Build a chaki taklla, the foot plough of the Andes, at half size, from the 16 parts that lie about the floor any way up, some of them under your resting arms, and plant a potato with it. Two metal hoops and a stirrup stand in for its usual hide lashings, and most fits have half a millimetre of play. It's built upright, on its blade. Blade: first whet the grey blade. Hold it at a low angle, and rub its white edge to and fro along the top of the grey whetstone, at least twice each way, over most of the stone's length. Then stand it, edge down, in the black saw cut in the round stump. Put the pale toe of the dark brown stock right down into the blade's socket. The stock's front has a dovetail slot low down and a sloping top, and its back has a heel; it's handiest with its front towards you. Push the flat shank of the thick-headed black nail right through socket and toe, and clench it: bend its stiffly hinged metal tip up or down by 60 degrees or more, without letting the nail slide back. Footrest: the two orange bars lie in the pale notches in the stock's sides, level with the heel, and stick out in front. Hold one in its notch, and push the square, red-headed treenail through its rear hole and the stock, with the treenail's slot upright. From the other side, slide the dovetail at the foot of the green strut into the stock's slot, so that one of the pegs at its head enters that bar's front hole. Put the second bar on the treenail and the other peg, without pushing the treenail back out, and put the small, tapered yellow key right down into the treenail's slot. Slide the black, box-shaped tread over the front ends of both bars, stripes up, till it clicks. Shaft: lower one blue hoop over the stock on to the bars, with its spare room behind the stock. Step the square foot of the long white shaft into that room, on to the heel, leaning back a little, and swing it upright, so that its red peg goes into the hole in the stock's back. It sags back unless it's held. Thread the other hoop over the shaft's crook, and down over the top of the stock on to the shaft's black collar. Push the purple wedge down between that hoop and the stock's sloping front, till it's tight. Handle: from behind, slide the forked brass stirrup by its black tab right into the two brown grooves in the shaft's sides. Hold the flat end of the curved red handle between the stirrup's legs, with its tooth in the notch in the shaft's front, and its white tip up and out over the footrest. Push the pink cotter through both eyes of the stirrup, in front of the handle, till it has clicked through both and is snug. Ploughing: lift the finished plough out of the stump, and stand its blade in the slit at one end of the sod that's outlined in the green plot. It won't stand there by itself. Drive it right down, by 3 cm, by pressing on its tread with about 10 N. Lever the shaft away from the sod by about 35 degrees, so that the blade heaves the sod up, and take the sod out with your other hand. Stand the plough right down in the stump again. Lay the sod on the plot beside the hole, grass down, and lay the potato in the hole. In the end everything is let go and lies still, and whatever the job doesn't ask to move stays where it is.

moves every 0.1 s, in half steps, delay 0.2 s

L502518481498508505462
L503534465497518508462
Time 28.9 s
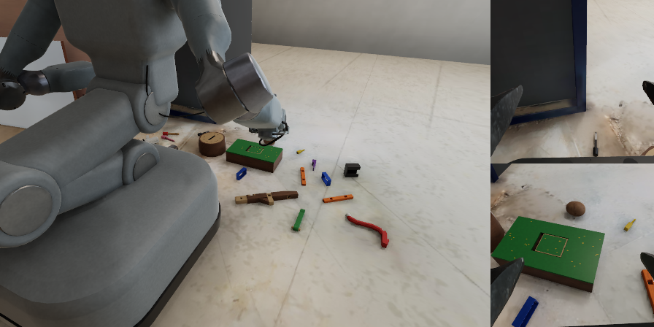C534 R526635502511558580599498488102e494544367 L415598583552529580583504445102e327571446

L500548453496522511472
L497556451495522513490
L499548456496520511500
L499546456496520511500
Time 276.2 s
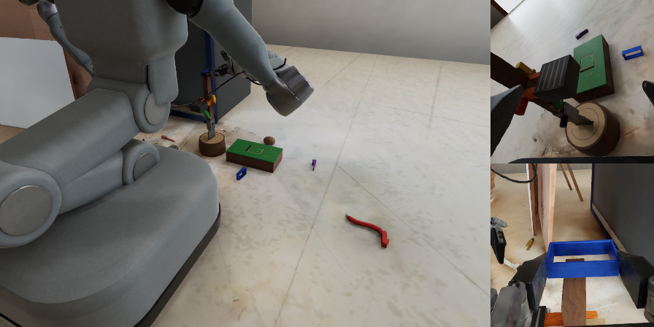C534 R458595563418527551552498585058e529570435 L432614536593537496473558423101e309514544

R497512499
R498516501
R498512501
R498512501
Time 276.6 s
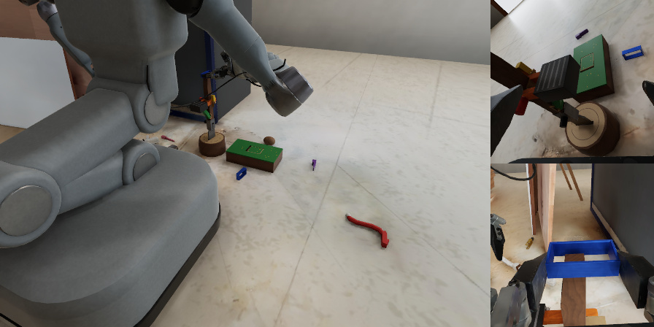C534 R458596563418527551552498585058e529570435 L432614536593537496473558423101e309514544

R497514499
R497514499
R497516499
R498516501
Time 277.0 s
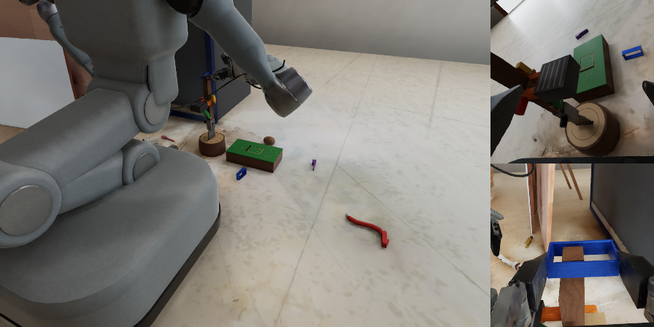C534 R458599563418527551552498585058e528571435 L432614536593537496473558423101e309514544

R497516499
R497516499
R497516499
R497516499
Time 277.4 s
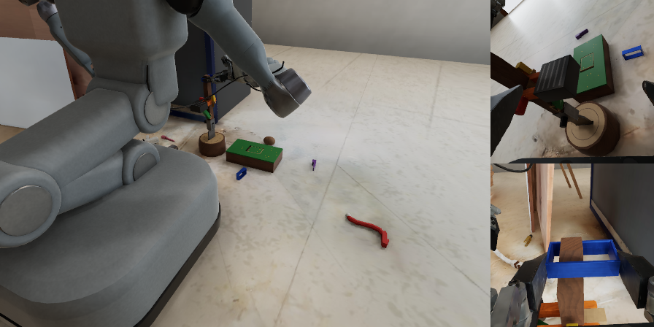C534 R458601563418527551552498585058e528572435 L432614536593537496473558423101e309514544

R499516498
R497516499
R497516499
R497516499
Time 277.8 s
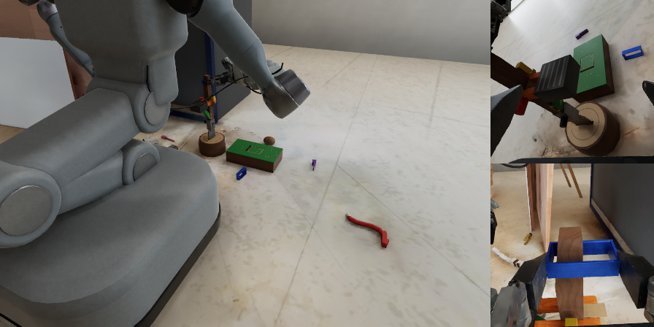C534 R459604563418527551552498585058e527572436 L432614536593537496473558423101e309514544

R497518499
R497516499
R497516499
R497516499
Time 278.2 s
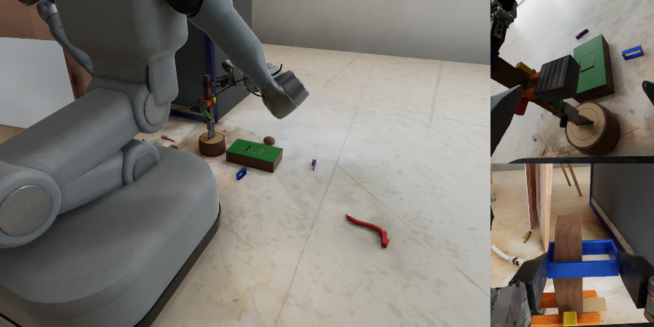C534 R459607564418527551552498585058e527573436 L432614536593537496473558423101e309514544

R497516499
R499516498
R499516498
R497516499
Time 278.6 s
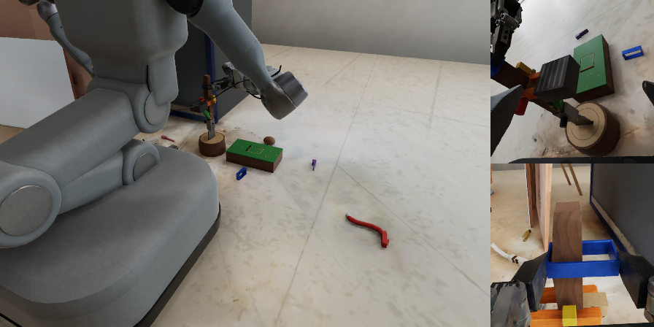C534 R459609564418527551552498585058e526573436 L432614536593537496473558423101e309514544

R497516499
R497516499
R497516499
R497516499
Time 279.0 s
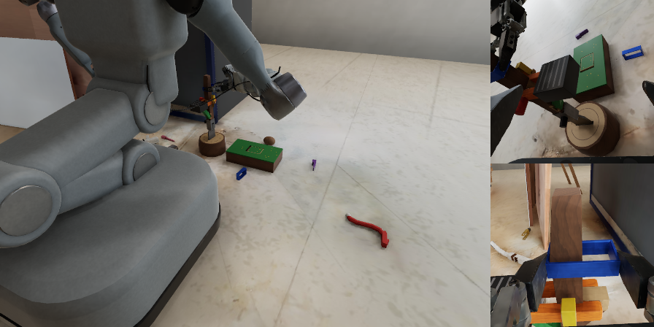C534 R459611564418527551552498585058e525574437 L432614536593537496473558423101e309514544

R498516501
R498516501
R497516499
R498516501
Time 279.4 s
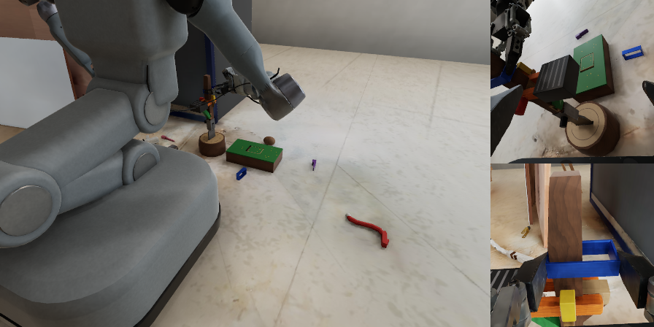C534 R459614564418527551552498585058e525575437 L432614536593537496473558423101e309514544

R498514501
R500514500
R500514500
R498514501
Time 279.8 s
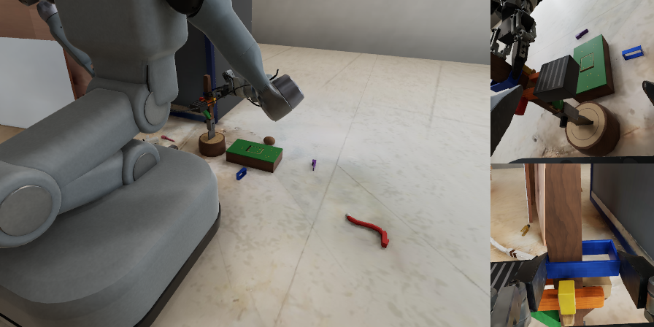C534 R459617564418527551552498585058e524575438 L432614536593537496473558423101e309514544

R498514501
R498514501
R498512501
R498512501
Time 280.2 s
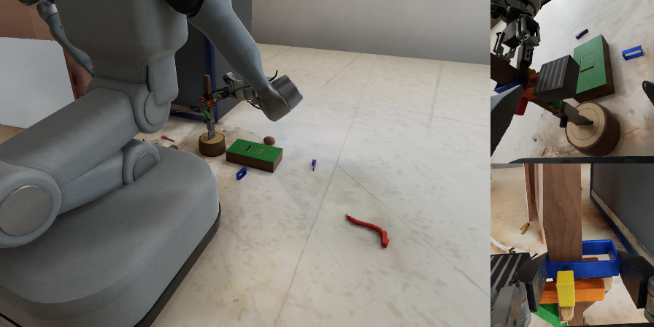C534 R459620564418527551552498585058e523576438 L432614536593537496473558423101e309514544

R499512503
R498508501
R497504499
R497504499
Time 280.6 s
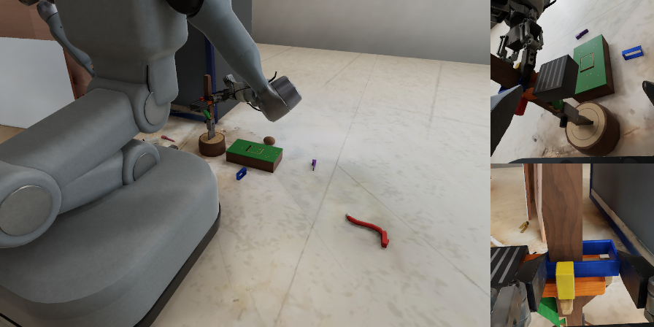C534 R459621564418527551552498585058e522576439 L432614536593537496473558423101e309514544

R497504499
R497504499
R497504499
R497504499
R499504498
R499504498
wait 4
R499502498501500502518
R499502498501500502518
R502502499500502500515
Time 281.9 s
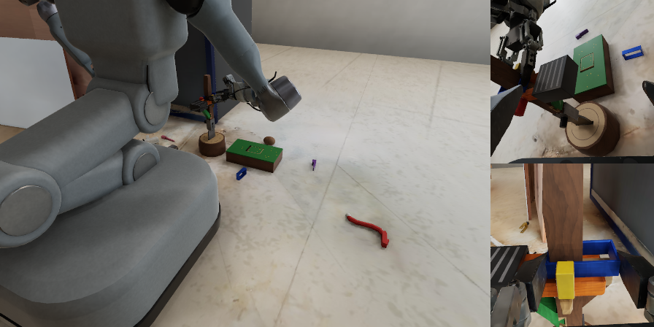C534 R459622564418527551552498585059e522576439 L432614536593537496473558423101e309514544

R501494502500500500505
R501494502
R501494502
R502494504
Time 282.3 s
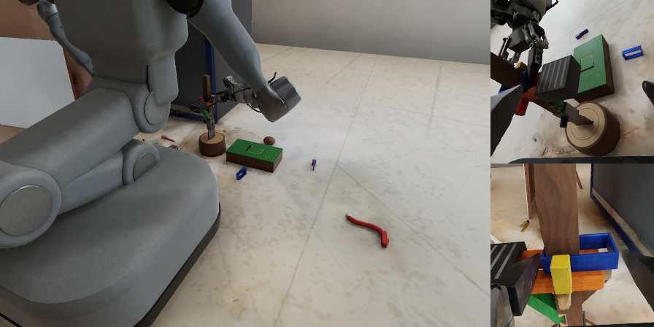C534 R459623564418527551552498585075e522577439 L432614536593537496473558423101e309514544

R519488493 L474494506495496503462
R534482484 L447486510489490505462
R544472481503502501526 L435482513485486505472
R538464482503502501526 L436478510482486504491
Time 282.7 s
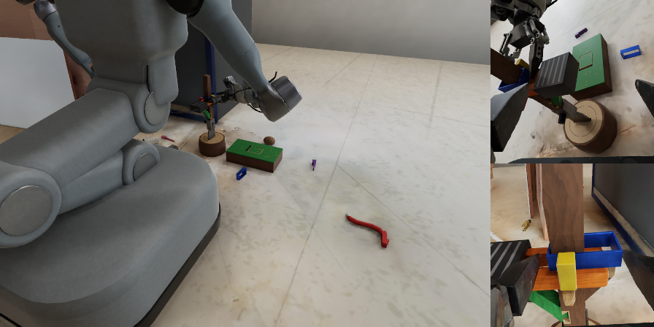C534 R461623562418528550552499586075e523576438 L428614537592539497474555421082e306512540

R535462481503500501518 L435478513485486505500
R520452491503500501505 L436484515485484505500
R509442500 L436488515485482505500
R500434504 L435490517486484504500
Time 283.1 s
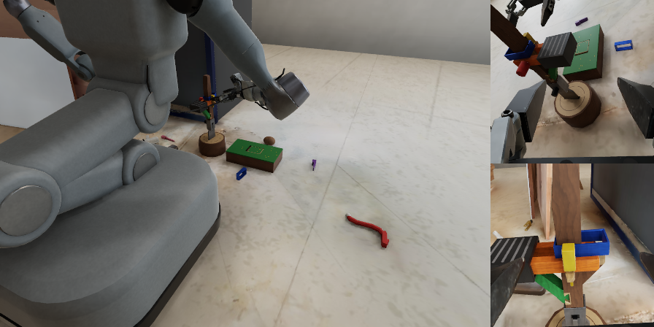C534 R468617558418528550552499585101e527572434 L412611539590544501481541411064e292508517

R503444505 L436498519486484502500
R502454504 L432512519485482505500
R502460504 L427518514486482507500
R503472505 L432524515486482507500
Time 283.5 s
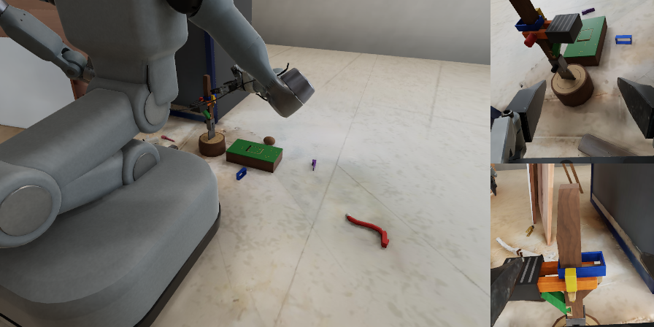C534 R468608558418527550552499585101e530569432 L398611542588547507491530405064e287507499

R503482505 L434532516487482506500
R504488505 L435536513487482506500e499502474
R504488505 L435542508487482506500e499506478
R504488505 L439546511487482506500
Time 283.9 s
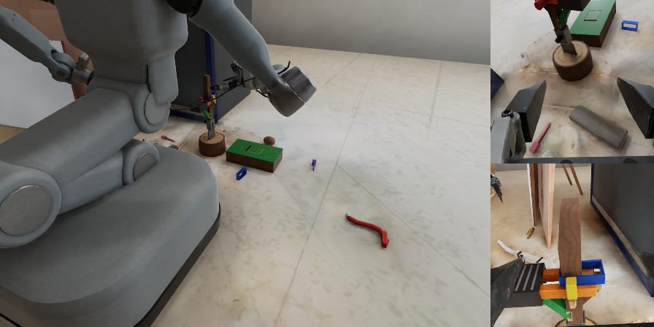C534 R468606558418527550552498586101e530569431 L386616545585551512501522402064e286506493

R504488505 L441546510487482506500
R504488505 L444550509489484505500
R502492504 L446554508491484504500
R501496502 L447556510492486506500e501522502
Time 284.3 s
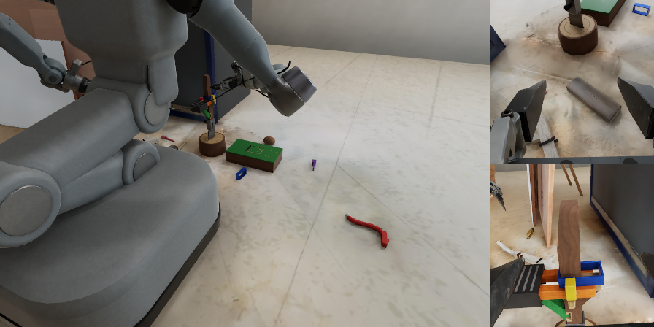C534 R468605558418527551552498585101e530569431 L374625547581555519514513402064e286507492

L448558507492486506500e500528496
L452558511494484505500
L453560509494486505500
L457560507494488505500
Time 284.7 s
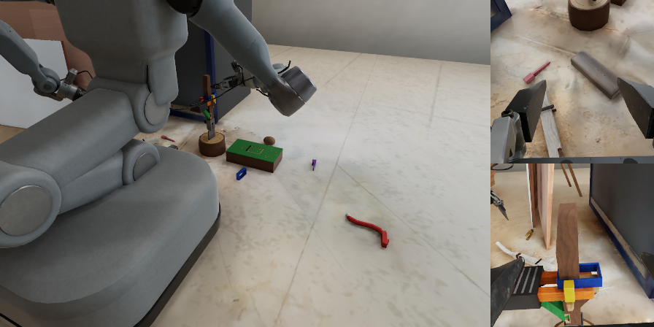C534 R468604558418527551552498585101e530569431 L363636548577559524524508403064e286511493

L457562507494488507500e502554462
L458562509496486506500e502568433
L459560515497484504500
L459562515495486504500
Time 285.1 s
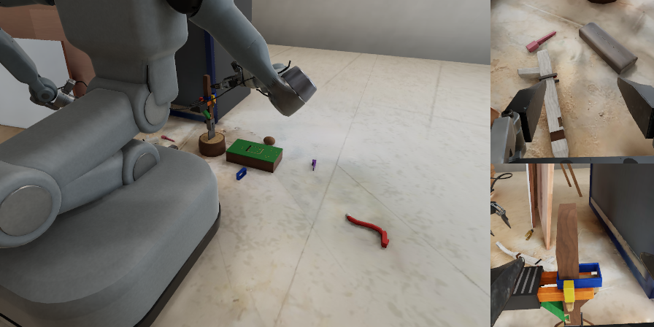C534 R468604558418527551552498585101e530569431 L354649549572563528532505406064e287519493

L457562512496488506500e515566448
L474538506497492504500e515552442
L476528511499490503500
L477530517499492503500
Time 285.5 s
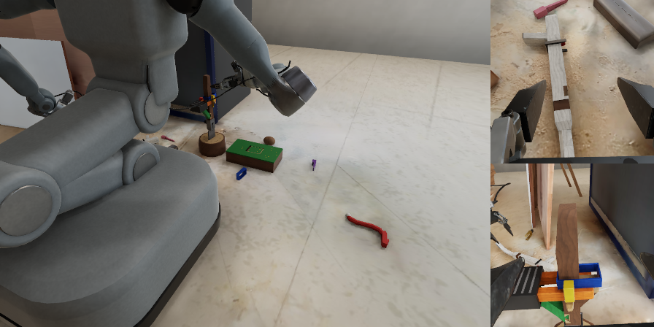C534 R468604558418527551552498585101e530569431 L346662550567567532541502409064e289532482

L475536507497492504500e518546467
L479532503497494504500e520544462
L482520509500494500500
L485514511501496502500
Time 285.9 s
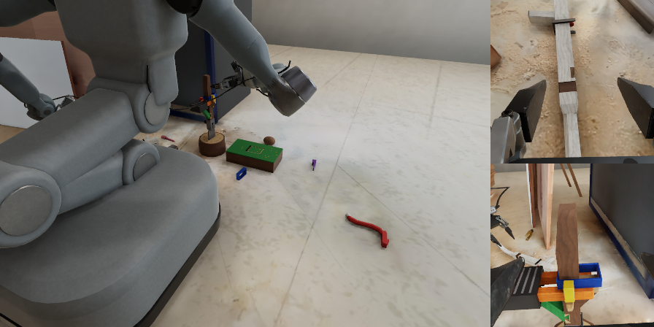C534 R468604558418527551552498585101e530569431 L343667551565569534545502411064e292538477

L487514506499496503500
L492514502e514524478
L492514502498496501500e517528474
L490512507
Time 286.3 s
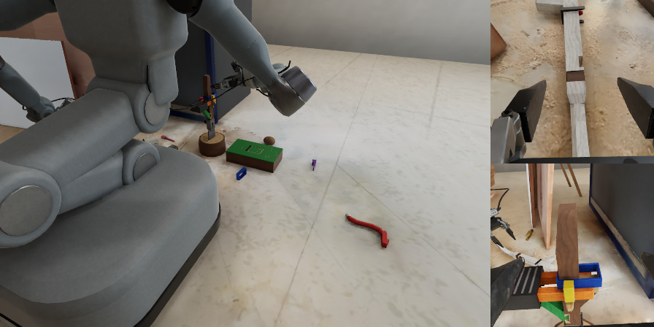C534 R468604558418527551552498585101e530569431 L340670552563569535547502412064e294543474

L490510507
L495506503
L499504498
Le505506491
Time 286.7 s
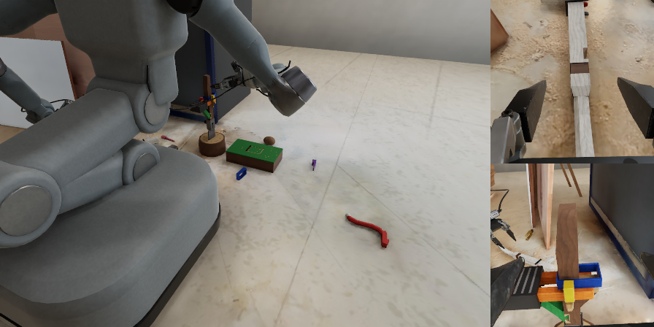C534 R468604558418527551552498585101e530569431 L338673553562570536549502413064e296546472

Le505506491
hold
L500500504
hold
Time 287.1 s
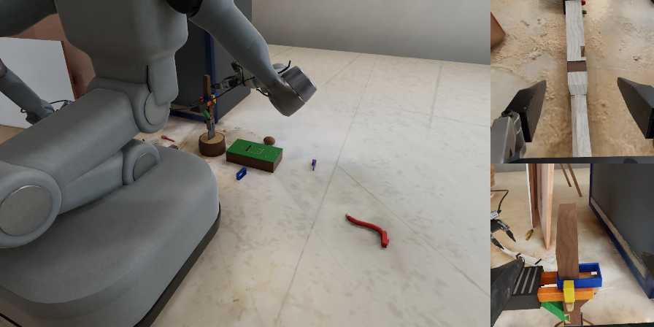C534 R468604558418527551552498585101e530569431 L338673552562570536549502413064e296547471

hold
hold
hold
L504518503498498501484
L508536507498498501484
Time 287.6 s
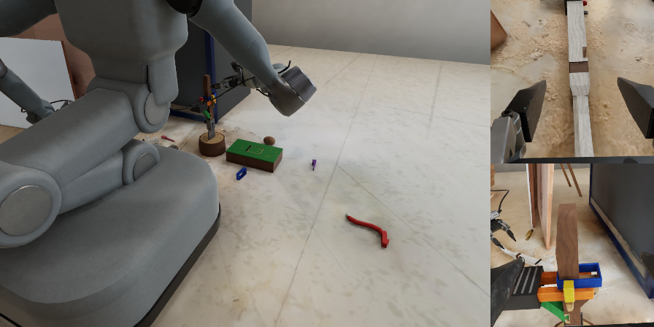C534 R468604558418527551552498585101e530569431 L338673553562570536549502413064e297548471

L517550508498498501489
L518556509e540562501
L519546511e540558496
L517534516
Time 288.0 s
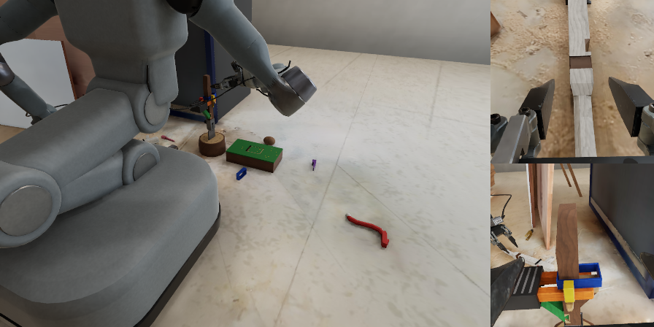C534 R468604559418527551552498585101e530569431 L340681554561571535549501413049e300554472

L511520519
L513514509
L507508501500500500460e514514493
L502504499500500500460e511510490
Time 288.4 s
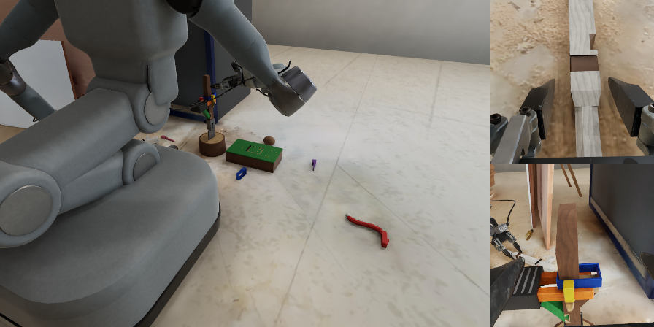C534 R468604559418527551552498585101e530569431 L344687557561570536550501413049e306562473

L497500504500498500464
L497498504500500500477
L499498503500500500477
L499498503500500500477
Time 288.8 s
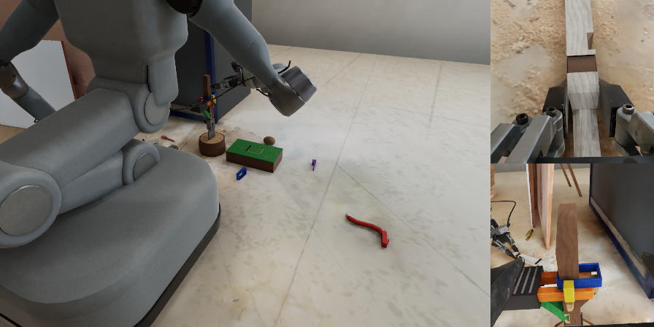C534 R468604559418527551552498585101e530569431 L344688556561571536550501413024e307563472

L499476503
L498454501
L501446502
L504450503
L504470503
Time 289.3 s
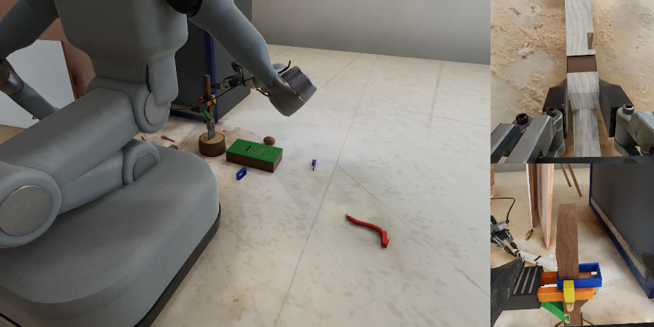C534 R468604559418527551552498585101e530569431 L344683556561571535550501413024e305560470

L502486504
L503496501
L501498502
L502498504
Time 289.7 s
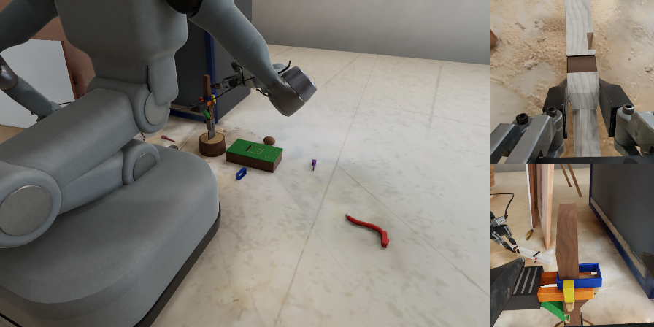C534 R468604559418527551552498585101e530568431 L344678556561571535549501413024e302556468

L502498504
L499498503
L501498502
L502496504
L502496504
L502498504
hold
hold
hold
L499498503
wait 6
R510500473500500500460 L518482496503508505490
R518502445500500500460 L534464493502516510490
R513510430497500499460 L547452491502522510490
R502512428499500498478 L549450490502522510490
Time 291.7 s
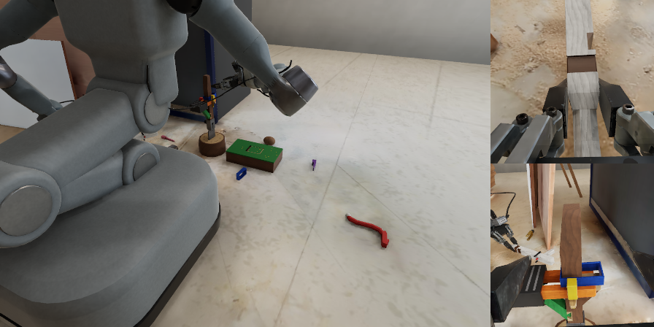C534 R470604555418526551552498585081e531567428 L346676556560572534547503412024e301554468

R496512427499498498490 L548452489501522511490
R497508455 L531470492501514506490
R484514461499500498500 L532470494503514505490
R471520452500500496500 L535470486501518511490
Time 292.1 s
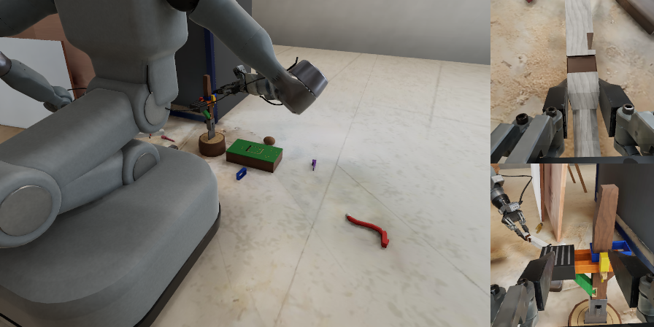C534 R471606542418528550552498585050e533560417 L354667555559576526533507406024e296546470

R460530435497496495500 L547458491501522511490
R474516459 L533470495501514506490
R468518469499498498500 L531476492501514506490
R457528465497500495500 L533476486501520511490
